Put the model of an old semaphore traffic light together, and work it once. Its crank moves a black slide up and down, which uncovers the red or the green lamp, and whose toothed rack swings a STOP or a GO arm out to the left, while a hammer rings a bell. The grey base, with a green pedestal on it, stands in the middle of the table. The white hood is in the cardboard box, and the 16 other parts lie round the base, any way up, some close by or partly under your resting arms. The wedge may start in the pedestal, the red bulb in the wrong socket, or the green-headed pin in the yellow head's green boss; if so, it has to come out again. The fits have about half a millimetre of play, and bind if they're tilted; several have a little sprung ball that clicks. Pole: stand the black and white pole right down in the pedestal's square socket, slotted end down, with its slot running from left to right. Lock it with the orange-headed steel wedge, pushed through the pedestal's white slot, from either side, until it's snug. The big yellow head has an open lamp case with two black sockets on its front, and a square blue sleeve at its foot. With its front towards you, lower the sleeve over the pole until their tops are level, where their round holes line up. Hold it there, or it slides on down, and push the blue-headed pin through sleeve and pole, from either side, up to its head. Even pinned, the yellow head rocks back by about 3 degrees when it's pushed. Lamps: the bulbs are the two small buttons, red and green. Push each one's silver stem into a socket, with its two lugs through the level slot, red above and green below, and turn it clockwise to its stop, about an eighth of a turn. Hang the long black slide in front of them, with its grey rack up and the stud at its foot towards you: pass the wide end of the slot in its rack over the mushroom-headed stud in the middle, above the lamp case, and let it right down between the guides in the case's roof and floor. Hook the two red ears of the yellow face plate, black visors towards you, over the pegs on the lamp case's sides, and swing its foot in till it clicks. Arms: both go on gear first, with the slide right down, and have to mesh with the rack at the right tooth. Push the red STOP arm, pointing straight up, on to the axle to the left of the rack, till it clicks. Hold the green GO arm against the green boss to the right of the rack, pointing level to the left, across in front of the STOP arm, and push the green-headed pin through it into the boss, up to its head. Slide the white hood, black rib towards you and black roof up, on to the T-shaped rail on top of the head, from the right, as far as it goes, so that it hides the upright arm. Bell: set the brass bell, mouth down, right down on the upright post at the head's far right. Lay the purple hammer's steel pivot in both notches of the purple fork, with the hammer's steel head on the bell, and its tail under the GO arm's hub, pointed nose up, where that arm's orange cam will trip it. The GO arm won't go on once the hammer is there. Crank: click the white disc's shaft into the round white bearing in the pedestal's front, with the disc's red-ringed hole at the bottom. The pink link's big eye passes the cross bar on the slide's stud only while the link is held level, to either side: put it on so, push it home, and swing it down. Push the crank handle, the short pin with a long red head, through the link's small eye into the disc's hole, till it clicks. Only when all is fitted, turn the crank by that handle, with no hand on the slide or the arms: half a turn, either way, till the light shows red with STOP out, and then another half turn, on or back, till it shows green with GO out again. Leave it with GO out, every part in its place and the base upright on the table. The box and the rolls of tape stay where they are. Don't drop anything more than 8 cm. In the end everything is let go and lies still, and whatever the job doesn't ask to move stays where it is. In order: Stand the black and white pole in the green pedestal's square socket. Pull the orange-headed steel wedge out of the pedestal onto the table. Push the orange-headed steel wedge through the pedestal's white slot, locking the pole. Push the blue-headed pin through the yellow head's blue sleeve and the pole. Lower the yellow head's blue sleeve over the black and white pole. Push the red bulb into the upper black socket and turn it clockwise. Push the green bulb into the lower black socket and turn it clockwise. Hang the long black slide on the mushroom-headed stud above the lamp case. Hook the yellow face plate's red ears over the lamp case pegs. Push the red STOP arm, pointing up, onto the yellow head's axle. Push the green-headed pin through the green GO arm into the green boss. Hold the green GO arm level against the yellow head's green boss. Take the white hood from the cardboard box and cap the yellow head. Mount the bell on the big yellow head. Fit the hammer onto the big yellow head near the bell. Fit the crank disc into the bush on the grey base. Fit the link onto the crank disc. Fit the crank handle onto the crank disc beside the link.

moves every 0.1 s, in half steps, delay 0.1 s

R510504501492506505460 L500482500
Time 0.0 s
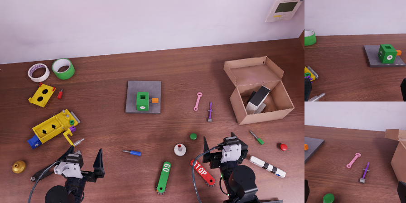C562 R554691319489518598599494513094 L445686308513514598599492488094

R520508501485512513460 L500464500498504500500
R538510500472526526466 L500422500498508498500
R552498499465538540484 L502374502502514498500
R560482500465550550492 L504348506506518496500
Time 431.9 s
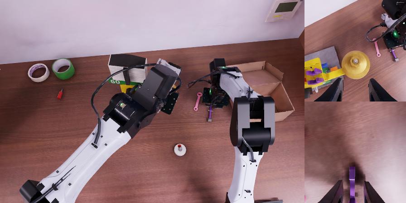C562 R562729365502600506598499481024 L511654344529569566589505455028

hold
hold
R498500500500500500477
R500500500500500500477
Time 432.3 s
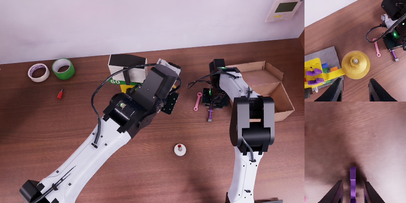C562 R561729365502600506598499481007 L511654344529569566589505455028

R500500500500500500494
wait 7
R500494500 L502506492504506508500
R500488500 L503512482505514516500
R500470500 L504522462512530535500
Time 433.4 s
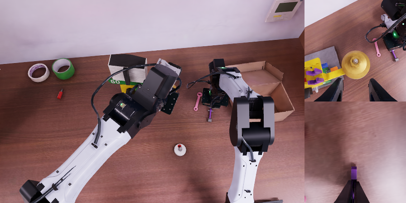C562 R561729365502600506598499481004 L511654344529569566589506454028

R500454500 L505534444519542551500
R490432501504494504497 L502536432524552564500
R481410509509490509497 L498524430532556566500
R454394493513474521497 L494518432534558568500
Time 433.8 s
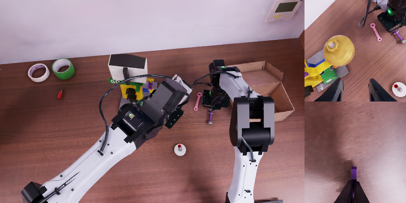C562 R561728360501600497598498482004 L514662334526572564570531436028

R429380476516460533497 L490520431534560570500
R409372452519446547497 L492522435534560572500
R398382428517438555497 L492526435534560572500
R395394411514434559497 L492526435534558572500
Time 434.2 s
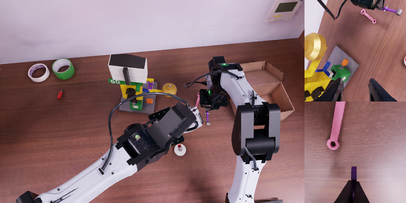C562 R550714353483599498599517502004 L515667322522572566531559425028

R396398405516432561497 L490526435534558570500
R398394402520434563497 L490524437534558570500
R400390400524436566497 L490524437534558570500
R404392398526440570497 L492524439534558570500
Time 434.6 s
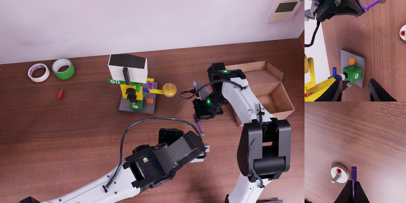C562 R535702336457590491585543531004 L516673311519570569484572432028

R404396396526444572497 L492526439534558570500
R398410402512456571497 L490526441534556568500
R390422407500466568497 L490524441534556566500
R404438428493478556497 L489516455529544554500
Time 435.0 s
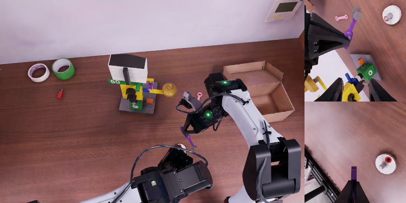C562 R520693320435573480558565549004 L517679300518566573441567454028

R425446443489486545497 L488510467523534544500
R456452469496494532497 L494508466516526529500
R475460482501498522497 L498512462511522521500
R489466491505498516497 L502514460505520512500
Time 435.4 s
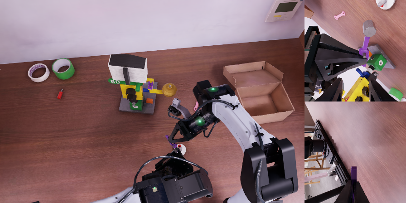C562 R512690314426561472545576546004 L515678301514563577429561464028

R493470492505498512497 L505516458503518510500
R494472494507498510497 L505516458504516508500
R494474494507498508497 L507514458504516506500
R496476496507498508497 L507514458502516506500
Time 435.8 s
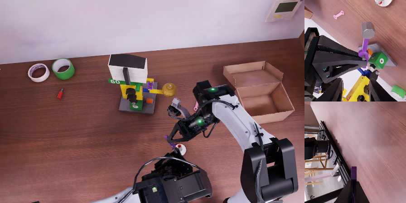C562 R511688313425559472543577547004 L515678301514563577428559465028

R498482496506500504497 L507514458502516506500
R498490498 L509514458502514504500
L509514458502514504500
L500500500500500500500
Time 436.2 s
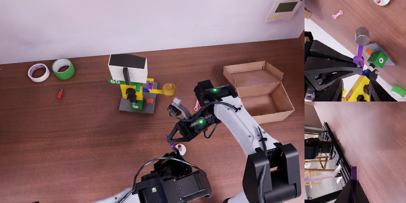C562 R511686313423558473541577549004 L514678301514563577427559465028

R500500500
L500500500
hold
L500500502
L500500504
L498500506
L498500506
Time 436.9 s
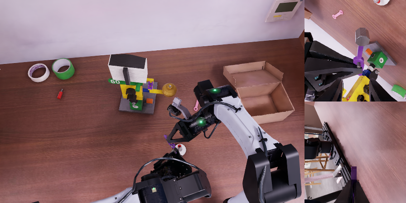C562 R511686313423558473541577549004 L514678301514562577427558466028

L498500504
L498500502
L500500500
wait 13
L504512502500502500500
L508524506500506502500
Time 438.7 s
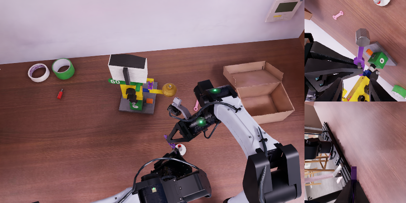C562 R511686313423558473541577549004 L515678301515562577427560466028

L508538504500510506500
L504544504499512510500
L500538504499510512500
L496526504499506512500
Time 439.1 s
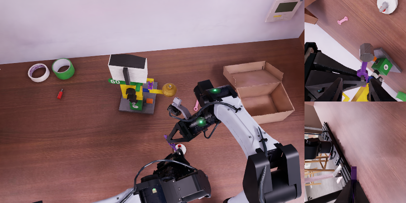C562 R511686313423558473541577549004 L518682301520561576427561470028

L496518504499502510500
L496516504500500508500
L496516504500500506500
L494516506500500506500
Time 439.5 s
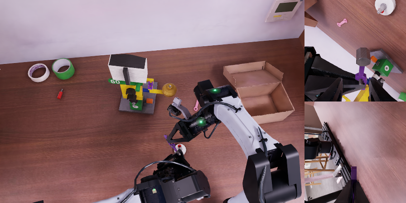C562 R511686313423558473541577549004 L518682301520561576426560471028

L494516506498500506500
L494514504498500506500
L496510504
L497512510
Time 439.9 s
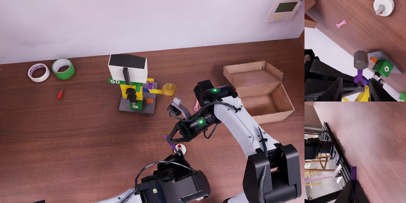C562 R511686313423558473541577549004 L518684301520562576424559471028

L497514514
L499514514
L501512512
L503510514
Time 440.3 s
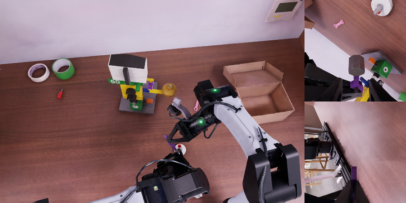C562 R511686313423558473541577549004 L518686303519563576424558471028

L503510514
L501508510
L500504506
hold
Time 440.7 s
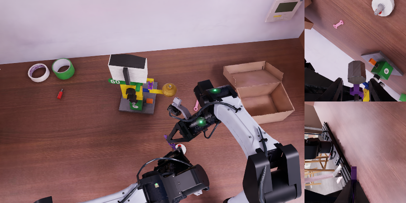C562 R511686313423558473541577549004 L518687305518563576424558471028

hold
L502500502500500500472
L502500502500500500472
L500500502500500500491
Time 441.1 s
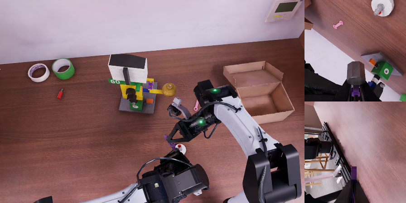C562 R511686313423558473542577549004 L518687305519563576424558471005

L500498502500500500495
L500498502500500500495
L500498502500500500495
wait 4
R498500500500500500514
R498498500500500500512
R500498500500500500508
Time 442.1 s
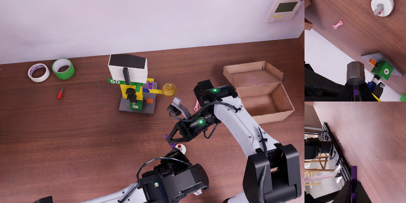C562 R511686313424559473541577549015 L517688305518563575423557471005

L504498496
L504496496
L504498496
L504496496
L504498498
L502496498
hold
R506496504
R512494507
R521486511
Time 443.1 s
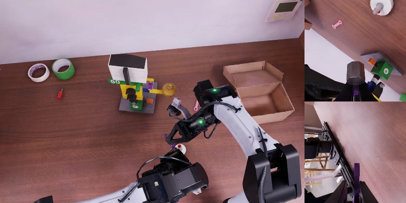C562 R511685312424558472542577548015 L517688305518563575423557471005

R529484516
R537480522504502502500
R542482527
R543496545514506501500
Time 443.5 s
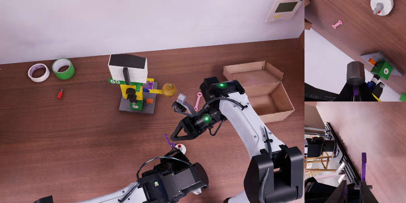C562 R515680313423558473542578547015 L517688305518563575423557470005

R540514563526508502500
R535532582536518504500 L505486512505492490495
R530540594544524505500 L509474525505484482495
R531534586542528509500 L513450553510468465495
